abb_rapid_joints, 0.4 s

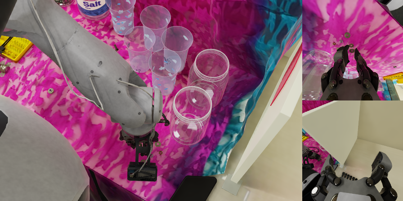R joints -95 -69 149 -119 -13 -47 74, 355 -443 350, 89 37 -27, 38 -92 0, 121. L joints -4 -102 41 -76 50 -42 -26, 306 -55 35, 1 0 -100, -48 88 0, 14. Camera 28 -253 971, 39 22 -89, 50 -87 0
T_ROB_R: MoveAbsJ [-95.4,-69.1,149.2,-119.1,-12.7,-46.6,73.6], vmax, fine, tool0;
T_ROB_R: g_MoveTo 120.6;
T_ROB_L: MoveAbsJ [-4.2,-101.6,41.5,-76.2,49.7,-42.0,-25.7], vmax, fine, tool0;
T_ROB_L: g_MoveTo 14.0;

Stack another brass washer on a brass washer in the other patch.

T_ROB_L: MoveAbsJ [-2.8,-102.2,41.9,-74.5,50.6,-41.9,-25.0], vmax, fine, tool0;
T_ROB_L: g_MoveTo 0.0;
